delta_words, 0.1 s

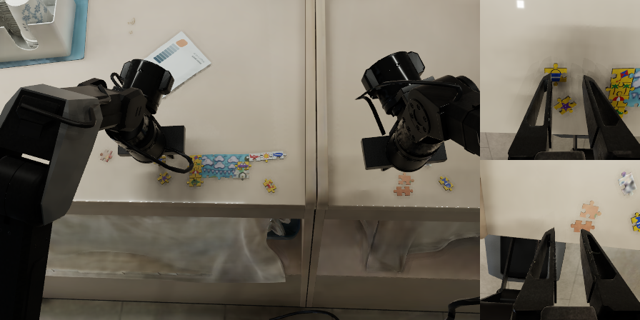R 167 791 375, -1 98 20, 100 0 7, 18. L -201 839 432, 1 98 20, 100 -1 0, 23. Camera 862, -8 89 44, 100 8 0

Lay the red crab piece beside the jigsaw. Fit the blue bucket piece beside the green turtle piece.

R right 0 close 1 L left 2 down 1 tipaway 0 close 1
